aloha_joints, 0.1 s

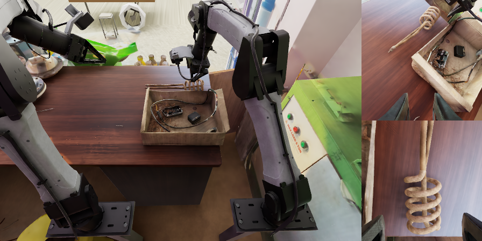R joints 18 142 140 -76 -10 -81, 490 -47 115, 15 23 -96, 97 16 18, 69. L joints 20 108 105 -81 49 58, 389 243 242, 30 -69 -65, -71 -62 32, 24. Camera -96 12 550, 62 -2 -78, -2 -100 1
[0.341, 1.893, 1.825, -1.417, 0.855, 1.014, 0.25, 0.322, 2.479, 2.452, -1.331, -0.170, -1.415, 0.70]

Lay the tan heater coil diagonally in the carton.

[0.347, 1.906, 1.819, -1.414, 0.876, 1.017, 0.25, 0.314, 2.476, 2.450, -1.323, -0.200, -1.416, 0.72]
